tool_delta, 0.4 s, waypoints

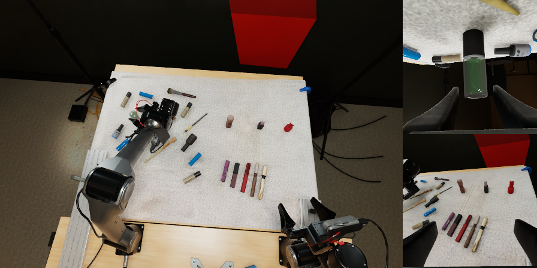R 284 673 33, -22 42 88, 97 16 17, 100. L -255 817 384, -79 47 40, -45 1 -89, 45. Camera 904, 1 94 35, 100 -1 0

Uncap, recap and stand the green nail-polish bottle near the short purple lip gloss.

R500500500500500500500 L508500516501502501501
